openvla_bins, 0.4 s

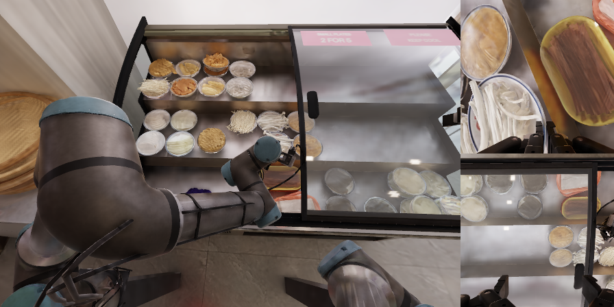R 464 -61 376, 2 3 100, -100 -4 2, 88. L 180 10 840, 24 8 97, -40 91 3, 7. Camera 798, -2 -50 -87

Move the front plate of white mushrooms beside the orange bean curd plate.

128 128 128 128 128 128 255 129 132 140 128 128 128 1
